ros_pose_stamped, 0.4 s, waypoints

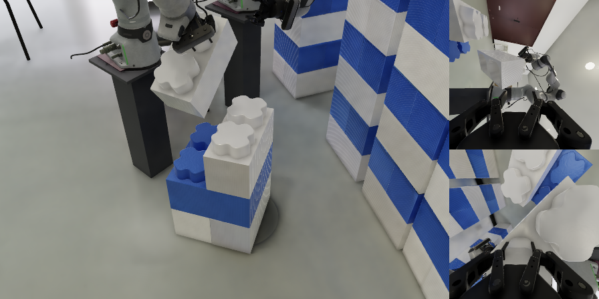R 292 -267 707, -19 54 -82, -54 -75 -37, 55. L 199 79 676, -1 -95 30, 10 30 95, 64. Camera 1208 -1091 1353, -53 52 -67, 72 69 -4
right_pose: {position: {x: 0.2923, y: -0.2665, z: 0.7069}, orientation: {x: -0.920, y: 0.248, z: 0.170, w: 0.249}}
right_gripper: {position: 0.0547}
left_pose: {position: {x: 0.1989, y: 0.0786, z: 0.6761}, orientation: {x: 0.590, y: 0.026, z: -0.045, w: 0.806}}
left_gripper: {position: 0.0637}

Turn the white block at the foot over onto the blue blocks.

right_pose: {position: {x: 0.3045, y: -0.3061, z: 0.6469}, orientation: {x: -0.965, y: 0.213, z: 0.079, w: 0.132}}
right_gripper: {position: 0.0145}
left_pose: {position: {x: 0.1819, y: 0.0769, z: 0.6807}, orientation: {x: 0.584, y: 0.013, z: -0.042, w: 0.811}}
left_gripper: {position: 0.0643}
